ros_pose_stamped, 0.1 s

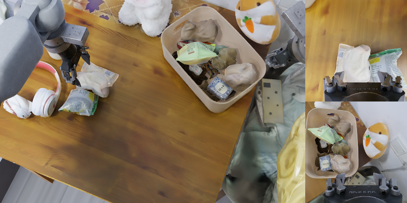R 620 -301 293, 42 4 -91, 59 -77 24, 64. L 620 211 91, -7 -19 -98, -97 23 2, 76. Camera 148 -17 1156, 35 2 -94, 5 -100 0
right_pose: {position: {x: 0.6202, y: -0.3013, z: 0.2928}, orientation: {x: 0.918, y: 0.333, z: 0.210, w: 0.054}}
right_gripper: {position: 0.0637}
left_pose: {position: {x: 0.6198, y: 0.2106, z: 0.0908}, orientation: {x: 0.617, y: -0.781, z: 0.055, w: 0.087}}
left_gripper: {position: 0.0756}

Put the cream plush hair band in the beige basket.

right_pose: {position: {x: 0.6201, y: -0.3013, z: 0.2927}, orientation: {x: 0.918, y: 0.333, z: 0.210, w: 0.053}}
right_gripper: {position: 0.0644}
left_pose: {position: {x: 0.6234, y: 0.2082, z: 0.0836}, orientation: {x: 0.613, y: -0.782, z: 0.056, w: 0.091}}
left_gripper: {position: 0.0763}
